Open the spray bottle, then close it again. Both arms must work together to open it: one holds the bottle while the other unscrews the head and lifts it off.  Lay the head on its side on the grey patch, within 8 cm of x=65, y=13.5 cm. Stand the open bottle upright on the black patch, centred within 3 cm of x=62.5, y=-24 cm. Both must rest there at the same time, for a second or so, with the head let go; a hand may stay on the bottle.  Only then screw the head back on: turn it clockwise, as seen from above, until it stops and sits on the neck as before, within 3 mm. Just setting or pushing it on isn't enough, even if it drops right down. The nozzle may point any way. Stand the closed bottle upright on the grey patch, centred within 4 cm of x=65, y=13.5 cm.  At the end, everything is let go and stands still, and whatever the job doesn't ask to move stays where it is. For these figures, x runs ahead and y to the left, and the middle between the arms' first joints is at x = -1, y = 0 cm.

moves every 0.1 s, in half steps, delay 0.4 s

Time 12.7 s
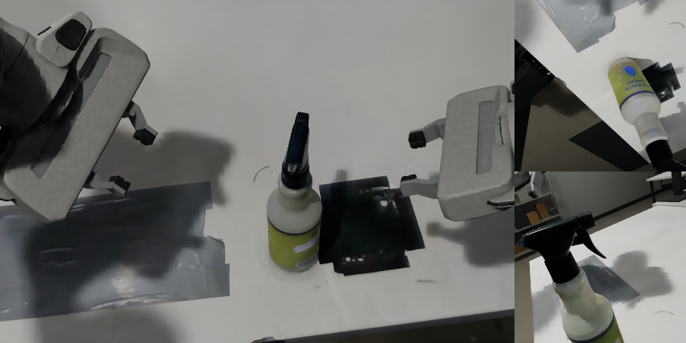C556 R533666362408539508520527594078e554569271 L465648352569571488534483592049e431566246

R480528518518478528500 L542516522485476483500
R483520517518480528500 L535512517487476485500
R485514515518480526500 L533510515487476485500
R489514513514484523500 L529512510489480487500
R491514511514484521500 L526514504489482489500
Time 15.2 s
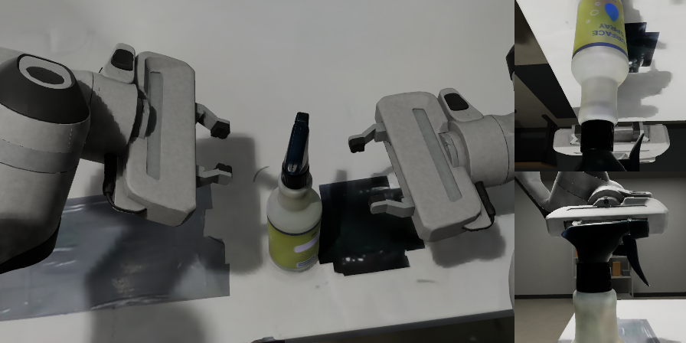C556 R522674364402501481481502598078e560593288 L485654359586550506493500600049e433570252

R504506498 L498496500
R504508498 L498496500
R504506498 L498496500
R504506498
R502506498
R502506498
R504506500
R477510492502496502488 L526514498
R449514484502496502488 L550530500
R451514484502496502494 L548530500
R441518481502498500507 L556542503
R441518481 L554546504
R443518481 L551548508
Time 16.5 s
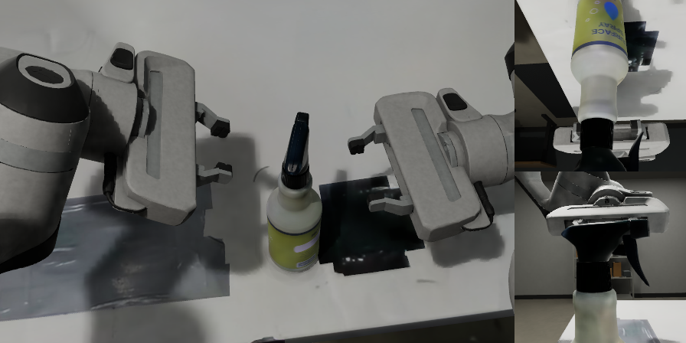C556 R520673364402500480480501598058e560593289 L486654359586550506493500600049e434571252

R457512486 L537540509
R463506489 L533536513
R467502491502506498500 L529530514
R468500493502508498500 L527528518
R471498492502508498500 L527526518
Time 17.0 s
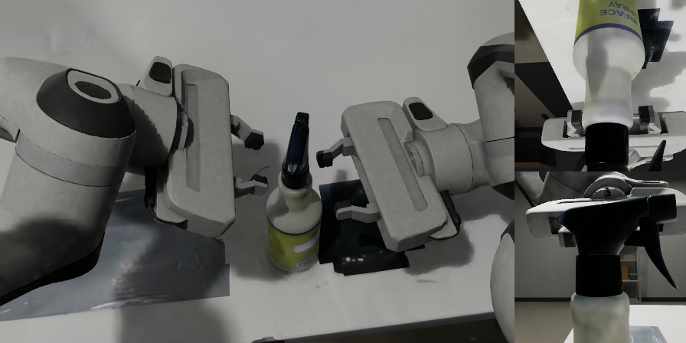C556 R510676361403499476476501597064e557593289 L496659357586550506493501600049e436572253

R473498492500506498500 L526526520
R473498492500506498500 L526526520
R475498492500506498500 L526526520
R474498494500506498500 L526526520
R478498494502506498500 L520522520
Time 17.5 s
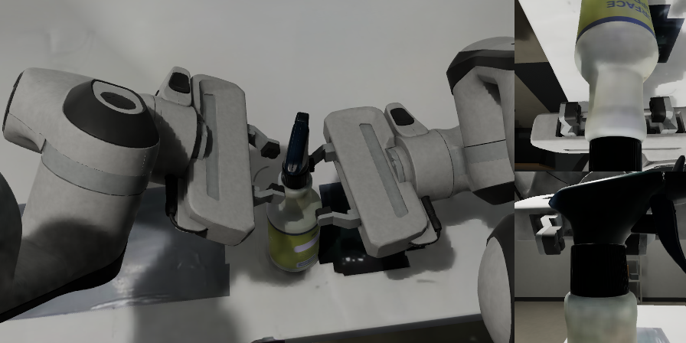C556 R505676360403499476476501597064e555593289 L500662357586551506492502600049e438574254

R484498495502506498500 L514520519
R490498497502506496500 L510516519
R492498497500508496500 L509516517
R492498497500508498500 L509514515
R492498495500506498500 L507512513
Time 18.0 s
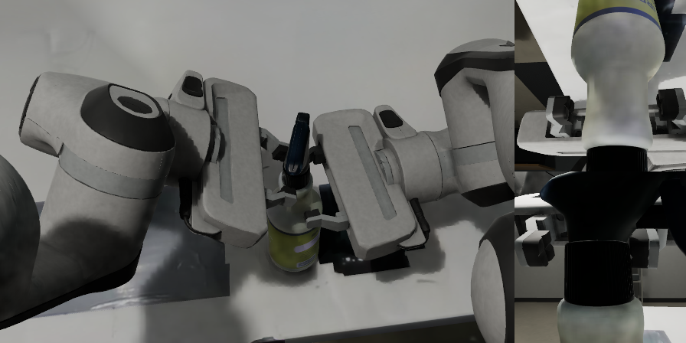C556 R502676359403499476476501597064e554593288 L502664357586551506492502600049e439575255

R492500495500506498500 L507510511
R492500497500506498500 L505510510
R492498497500506498500 L505510510
R492498497500506498500 L505510510
R492498497500506498500 L505510510
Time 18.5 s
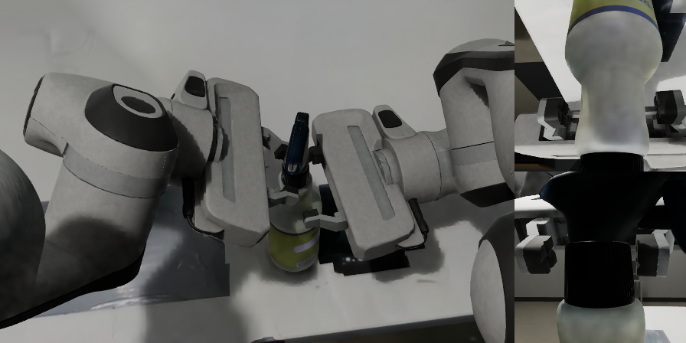C556 R502676359403499477476501597064e554592288 L503664358586550506492501600049e439576256

R492498497500506498500 L505510508
R492498497500506498500 L503508506
R492498495 L502504504
R494498496
hold
L496498500
L496498498
L498498496
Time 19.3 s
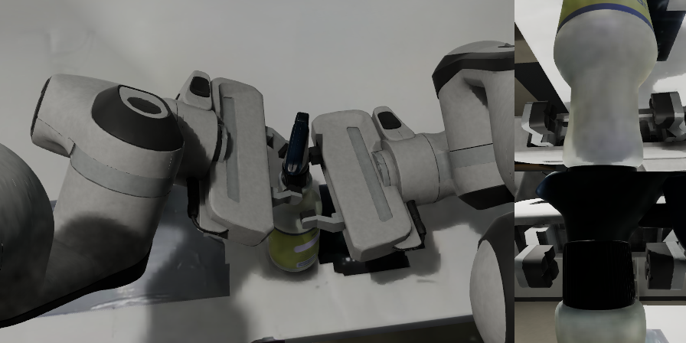C556 R501676359402500478478501598064e553591288 L504666360586550506493500600049e439577258

L498498496
L500498496
L500498496
L500498496
R502500502500500500492 L500498496498502500492
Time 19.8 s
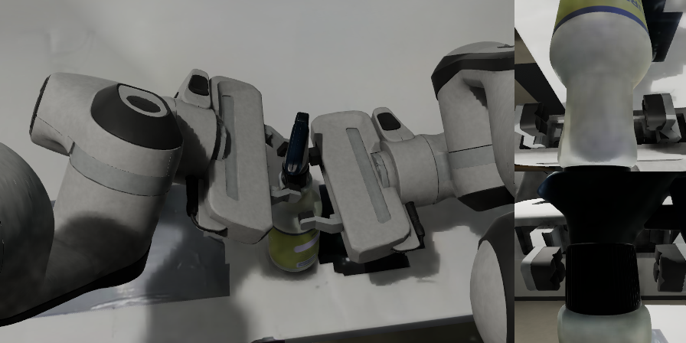C556 R501676358402500479479501598064e553590287 L504666360586550506493500600049e439578258

R502500502500500500492 L498498496498502500492
R502500502500514500484 L498498496498486500484
R500500500500528500484 L496498498500470500484
R500500498500540500492 L496500496500458500484
R501500488500544500484 L495500490500454504492
R499500482500546498492 L493500483500452504492
R498500480500546498492 L492500479498452506492
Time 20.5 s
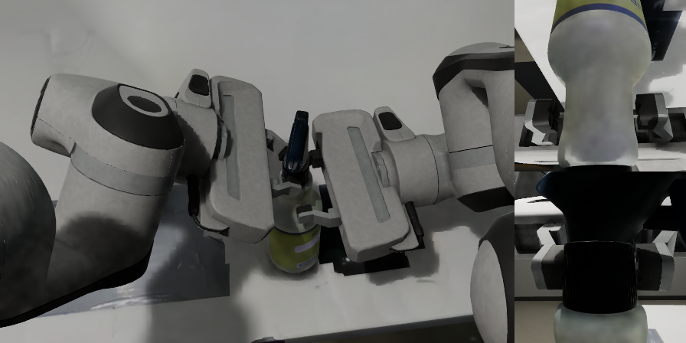C556 R501676361401500486486500599043e553589286 L504666361587549511488500599034e440577257

R498500478498546498492 L490500479498452504490
R498500478498546498490 L490500479498452504490
R498500478498546498490 L490496479498452504490
R498500480498546498490 L490494481498452504490
R498500480498530500490 L490486481498468504490
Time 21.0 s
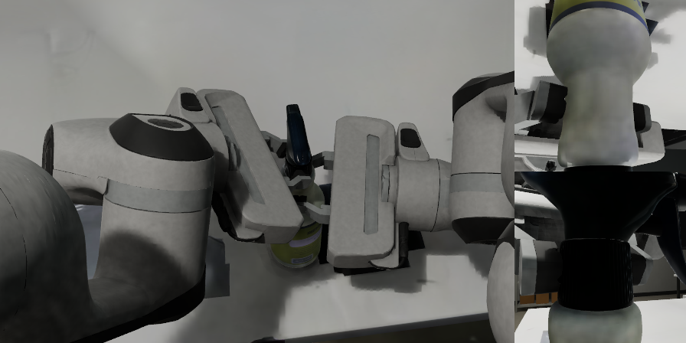C556 R502676363401499517517500599042e553581281 L505666363579548537457500591033e443574254

R498500480498516500490 L490478481498484504490
R497500484 L491472485498494502490
R495500488 L489466489
R493500489 L487462491
R493500489 L487462491
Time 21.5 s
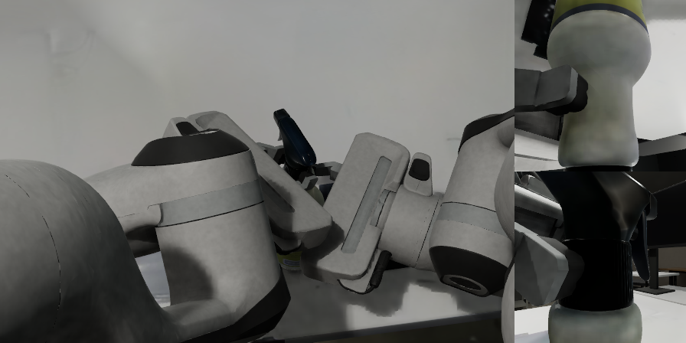C556 R502676362409500542542501591042e552575277 L505665362566550556436500576033e445571251

R493500491 L487460491
R495500492 L487462493
R497500494 L489466493
R497500494 L489474493
R497500494 L489480493
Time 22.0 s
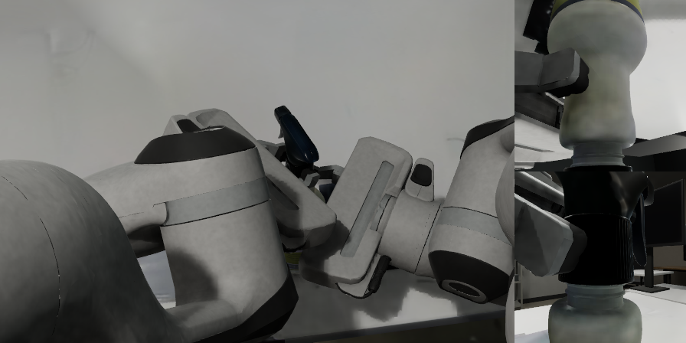C556 R502676361410500543543501590042e552574276 L505663361566550556435500576033e446570250

L491486491
R501500506 L493488491
R503500508 L493488489
R503500508 L493488489
R503500508 L493488489
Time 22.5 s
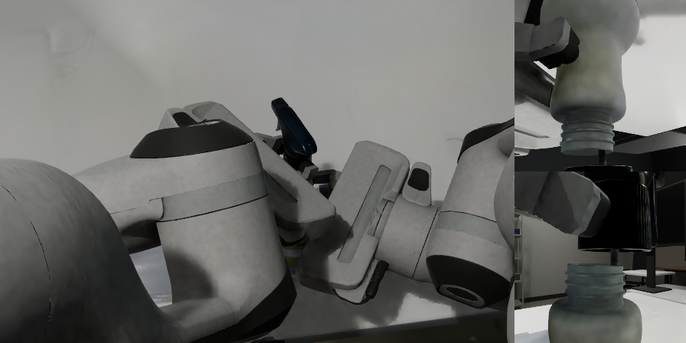C556 R501676359409500542542500591042e551573275 L504660362565549557434500575033e445569249

R503500508 L493488489
R503500508 L493488489
R503500508 L495488490
R503500508 L497492488
R503500508 L499496488
R501500508 L499500488
R500500506 L499502490
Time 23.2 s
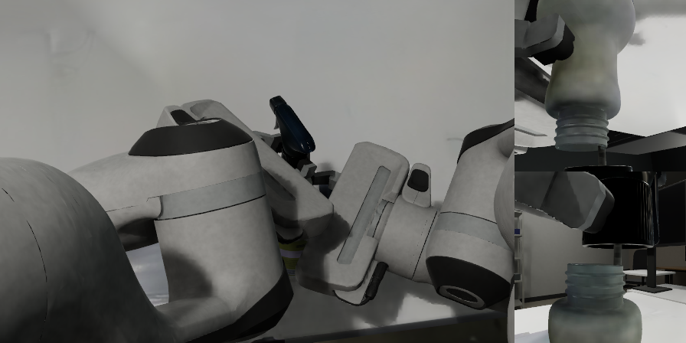C556 R501676359409500542542500591042e552573275 L503659362565550557434500575033e445568248

R498502504 L499502492
R498502502 L499500492
R498504500 L499500492
R498504500 L499500492
R498504500 L499500492
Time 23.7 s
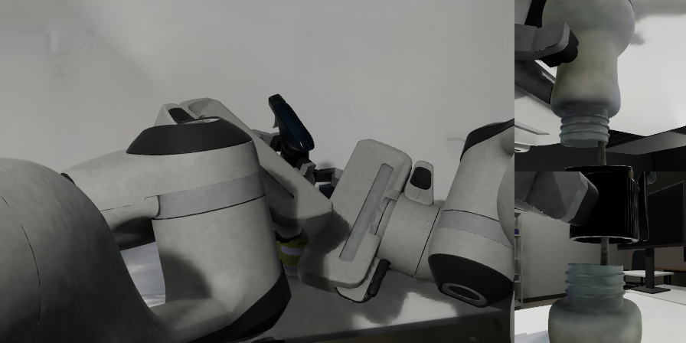C556 R502676360410500543543500590042e552573275 L503658361565550557434500575033e445568248

L499500492
L501500492
L500500494
hold
hold
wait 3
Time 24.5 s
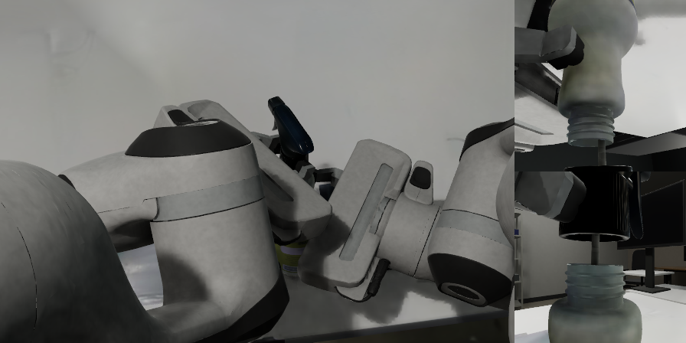C556 R502676360409500542542501591042e552574276 L503658360565550556434500576033e444567247

L500470500
L500440500
L500414500
L498428498
L499424494
L499424492
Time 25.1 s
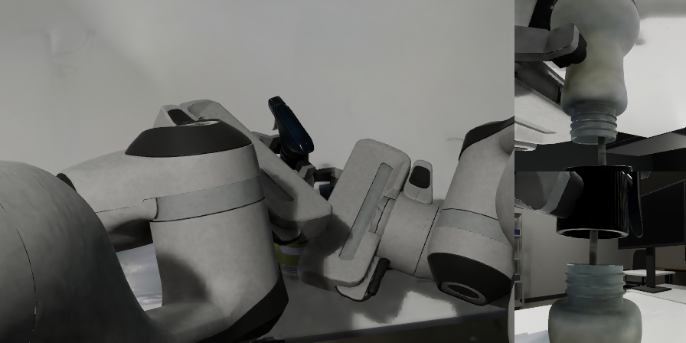C556 R502676360409500542542501591042e552574276 L503656361566551556435501576033e444566246

L499416494
L498438496
L496434496
L496430496
L498418496
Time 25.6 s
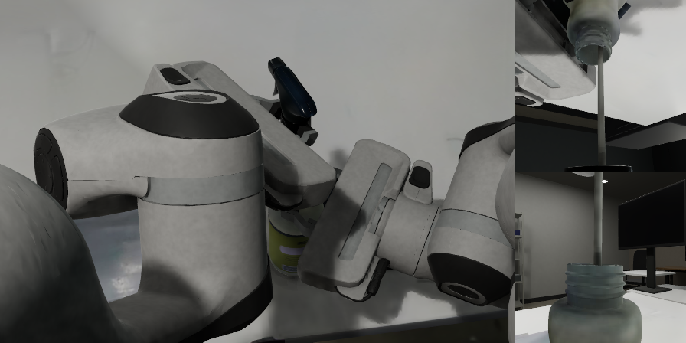C556 R502676360409500542542501591042e552574276 L504640361566550556435500576033e444561240

L498436496
R500486500 L488434497498500504490
R500474500 L480432496495502508490
R500470500 L478444498493502507490
R500462500 L468460499489502517490
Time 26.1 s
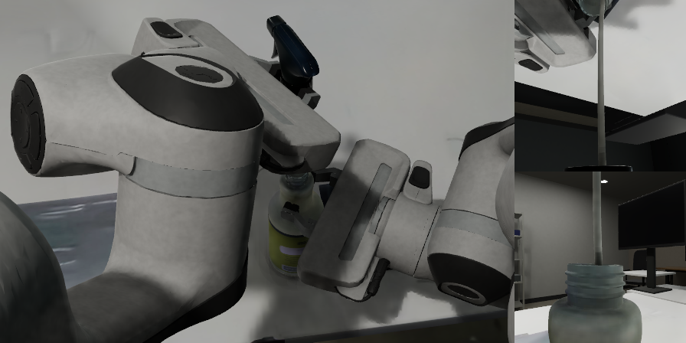C556 R502676360409500542542501591042e552574276 L503626361565550557434500575033e443557234

R502454500 L462480499482504527490
R514460503502496498490 L452502500475504536490
R526468506500494498490 L444514501473504540490
R545476516500488498490 L436532503472504542490
R562482525500486498490 L431542504472504542490
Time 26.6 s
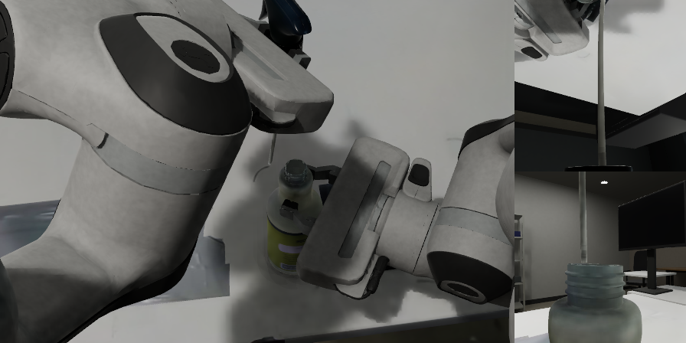C556 R501674361409499542542501591042e552573275 L499615361560559554435496576033e442555229

R570486532502484498490 L431552508473502540490
R567494536502482500490 L433556514475502538490
R548500528500486500490 L452546518480502528490
R540504527500486500490 L458554525482504527490
R538502527500486500490 L458562527482504527490
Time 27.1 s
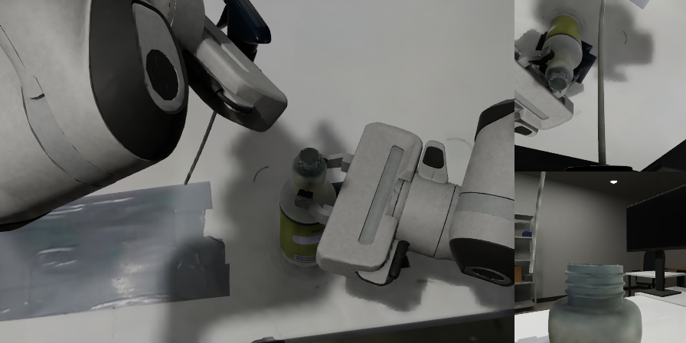C556 R508671362406500535535501594042e555573275 L486621360541581541439491578033e441554228

R536498527502486500490 L461564529482504527490
R540496529502486500490 L457570531482504527490
R540496529502486500490 L455574530482504529490
R540496529502486500490 L455576530482504529490
R532496527502488500490 L455580530482504529490
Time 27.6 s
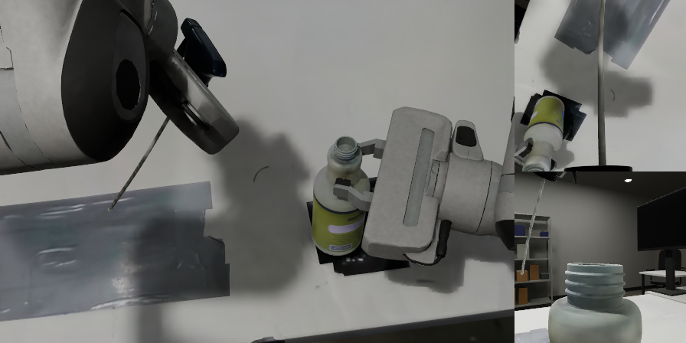C556 R517671366403501526526501597042e559577278 L474631360524592531441488580033e441556231

R526496524502490502490 L457584533482504529490
R520494522502492502490 L457586533482504529490
R513494517 L459588533481504531490
R507494513 L461590531483504531490
R503494510 L463590531483504531490
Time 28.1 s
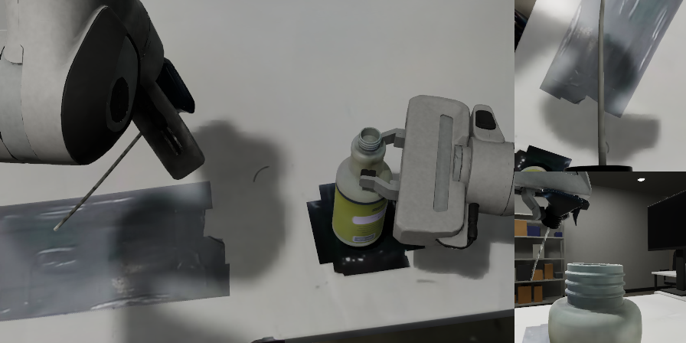C556 R524672369402500519519501598042e562581281 L464645361507598520445487583033e442560238

R501494508 L467592529483504531490
R501492508 L467594529483502531490
R503492508 L469594532483502531490
R503492508 L471596530483504531490
R503494508 L473598530483504531490
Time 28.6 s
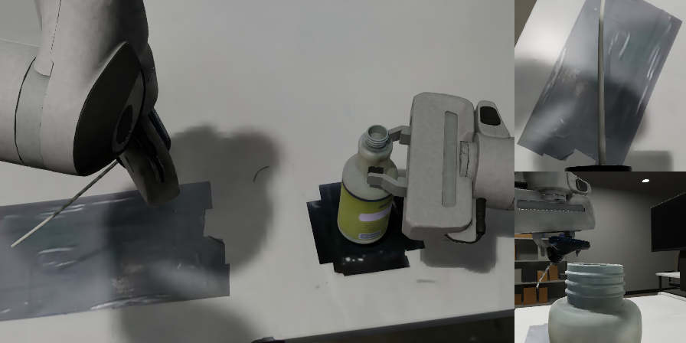C556 R525673370401500517517501599042e563583283 L454661361490599510449486585033e444567246

R503494508 L475598530483504531490
R503496508 L479600530483504533490
R503498508 L481600531483504533490
R503498508 L485600531483504535490
R503502508 L492600529483504535490
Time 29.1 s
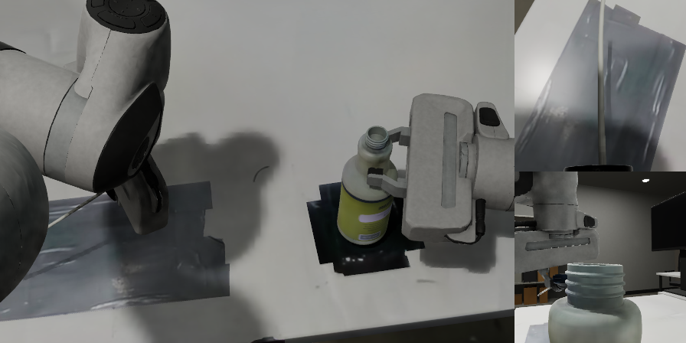C556 R525673370401500517517501599042e563584283 L447678362473596500453487587033e447576255

R503502508 L496594530485504533490
R503502508 L502584528488506529490
R503500508 L504570528490506525490
R503498508 L504552526492504521490
R503496508 L504542526495504516490
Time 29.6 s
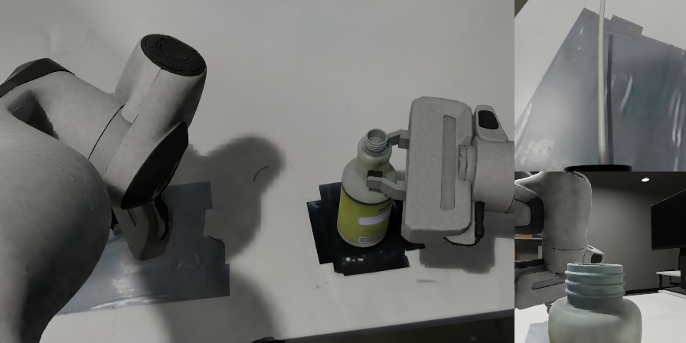C556 R525675370401500517517502599042e563585284 L443695362457590490456489589033e452589263

R501498508 L506534525497504512490
R501500508 L506530523499504510490
R501502508 L508528519499504508490
R501504508 L509526517499502508490
R501504508 L509526517500502506490
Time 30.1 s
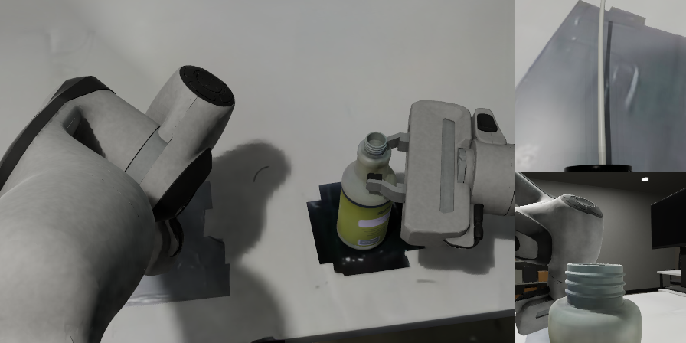C556 R525676370401500516516502599042e563586284 L442705363449585486458489590033e455600267

R501506508 L509526517500504506490
R501508508 L509524517500504506490
R501508508 L509518517500504506490
R501506508 L509514517500504506490
R501506508 L509510517500504504490
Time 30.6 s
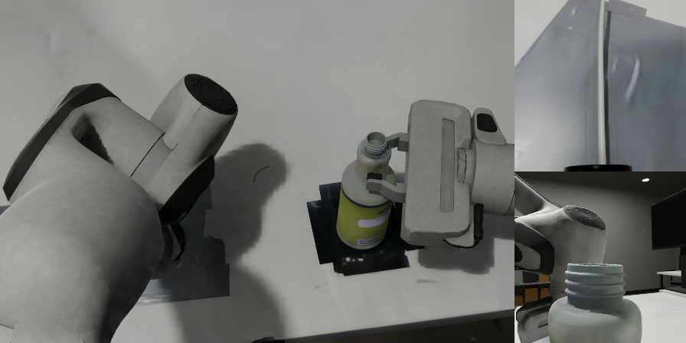C556 R525676370401499516516502599042e563586285 L442709363448584486458489590033e455603268

R501506508 L509510517
R501506508 L509510515
R501506508 L509510515
R501508506 L509510515
R502508504 L509510515
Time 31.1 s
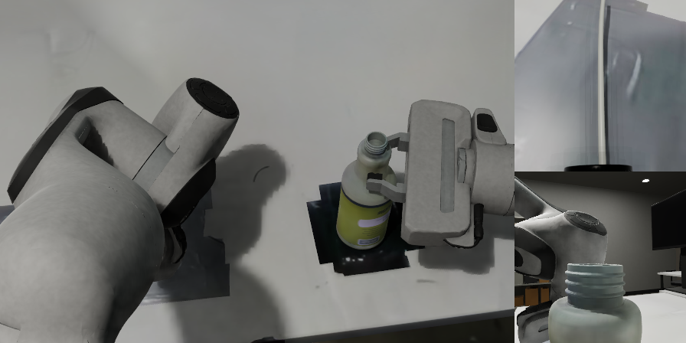C556 R525676370401499516516502599042e563586285 L442710364448584486458489590033e456604269

R502508502 L509510515
R502508502 L509510515
R502506502 L509508513
R502506500 L509506511
R502506500 L507502507
R502506500 L504500504
